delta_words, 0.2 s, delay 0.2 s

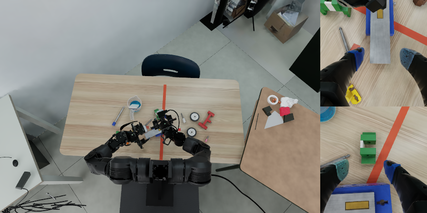R -9 1253 384, -26 70 66, 93 1 36, 53. L -94 1248 276, 67 69 27, 40 -2 -92, 54. Camera 1324, -1 94 35, 100 1 0

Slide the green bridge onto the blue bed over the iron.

R left 2 down 7 away 5 tipaway 0 close 1 L right 0 open 1
